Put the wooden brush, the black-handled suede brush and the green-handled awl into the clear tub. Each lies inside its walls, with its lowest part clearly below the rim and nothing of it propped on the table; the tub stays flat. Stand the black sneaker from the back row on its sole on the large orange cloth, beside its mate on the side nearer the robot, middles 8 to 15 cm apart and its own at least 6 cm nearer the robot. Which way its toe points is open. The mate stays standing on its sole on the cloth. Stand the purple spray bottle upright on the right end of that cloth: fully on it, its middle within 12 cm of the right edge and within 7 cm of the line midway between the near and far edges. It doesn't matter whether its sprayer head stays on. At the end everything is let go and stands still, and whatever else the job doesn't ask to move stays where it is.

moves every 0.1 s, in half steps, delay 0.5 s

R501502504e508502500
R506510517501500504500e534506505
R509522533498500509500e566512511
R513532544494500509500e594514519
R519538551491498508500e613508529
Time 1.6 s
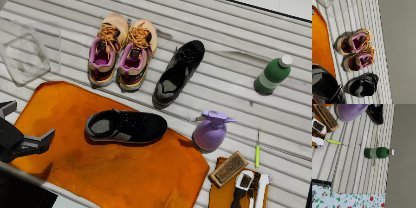C570 R587661248504558582600502494107e541629133 L434659303546557568582501443107e401632183

R524542548487498505500e622500537
R529542543480500502500e624492547
R534538534477500499500e619482552
R540528526476498495500e607474553
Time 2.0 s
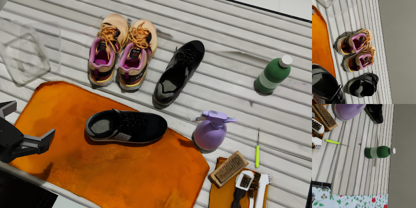C570 R588664252502559581600506493107e549630134 L434659303546557568582501443107e401632183

R540522516478500492500e590470548
R537510511482500492500e566472539
R524506505489500494500e538482525
R513500505e515492511
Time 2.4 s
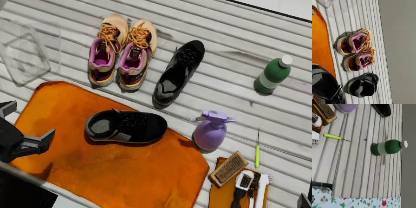C570 R593673261500568573599509491107e572629142 L434659303546557568582501443107e401632183

hold
hold
hold
hold
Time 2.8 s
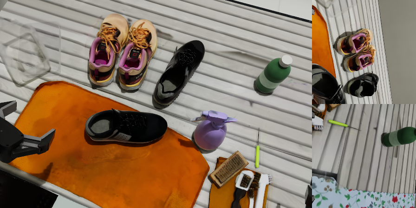C570 R600677263503578563599504490107e589624150 L434659303546557568582501443107e401632183

R497502503e501502504
R490508508499502504500e502508510
R481518516498504511500e504516520
R473526526497506515500e504524530
R462534533495508517500e507530542
R451538541494508518500e507532552
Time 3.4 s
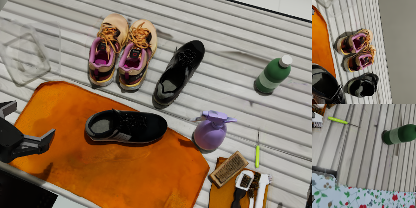C570 R601677264504578562599503490107e590624152 L434659303546557568582501443107e401632183

R442538543490506521500e509534561
R434538547488504519500e511532569
R430538545483502518500e510528578
R427534540481500516500e512524583
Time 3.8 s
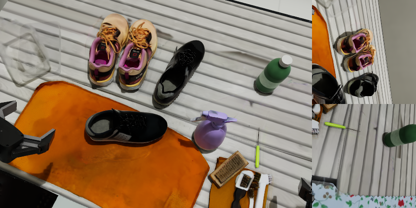C570 R596682268500580560598510486107e591627156 L434659303546557568582501443107e401632183

R432530537478496511500e512516587
R439526529475494505500e513508591
R450520523471492500500e513500591
R463516516472490496500e513494589
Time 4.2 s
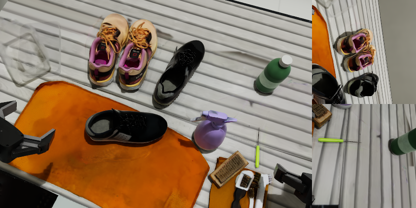C570 R584690275492584553595522480107e593633169 L434659303546557568582501443107e401632183

R476510513474490491500e513486583
R489506506473490489500e512480577
R503502503475490487500e511478569
R513498503478492484500e509476560
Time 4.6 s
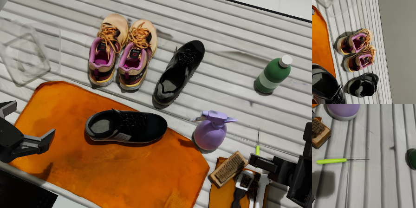C570 R571697281485592536594525477107e596636186 L434659303546557568582501443107e401632183

R517494503483494485500e508476549
R519492502485496487500e506478540
R516494501490496490500e504484530
R509496502495498495500e502490518
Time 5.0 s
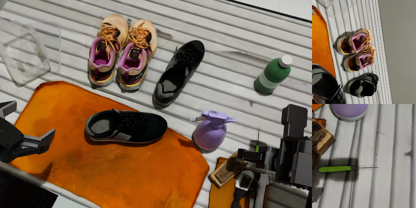C570 R567699281489598515597514479107e598633202 L434659303546557568582501443107e401632183

Re500496508
hold
hold
hold
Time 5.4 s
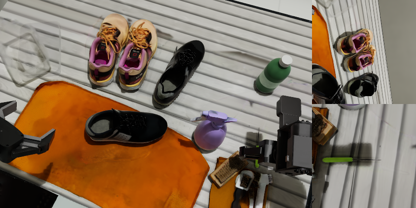C570 R571698281499600502598502481107e600629211 L434659303546557568582501443107e401632183

hold
R500506502500500500460 L511504502498502492500
R500512502500500500460 L523506503497502486500
R502516502500500500460 L529506504494504483500e479500517
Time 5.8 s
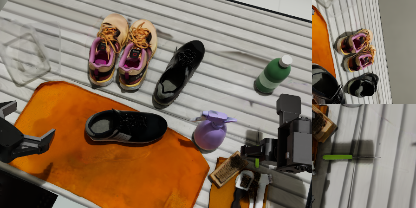C570 R571698281500600500598500482107e600628213 L434659303546557568582501443107e402632183

R500520500500498500460e508486509 L529506502492504483500e467494519
R500514500500500500463e512480508 L511508502494502493500
R508512500500500498475 L511506502494502493500
R504518499500498498489 L517502503496502489500e476492513
R502518498 L519502502496502489500e470486512
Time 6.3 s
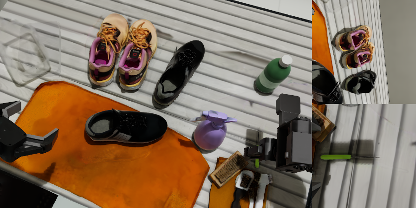C570 R572699282500600501598500482073e600628213 L437660303551555566581495442107e402633184

R498516498 L514508497492502491500
R500516498 L514504499494502491500
R497514497 L515500501496502491500e480494512
R497512497e503494503 L515502501496502491500e472488514
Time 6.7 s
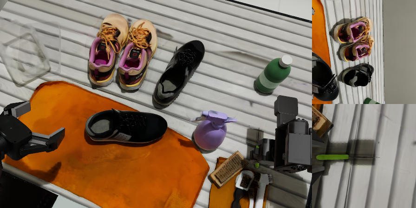C570 R572703282501600501598500482031e601626214 L442660304558552563579485441107e397633187

R500508498e505492503 L506506499
R506504499 L505504497495502497500
R504506499 L510502498495502495500
R504508499 L509500502497502495500e482492512
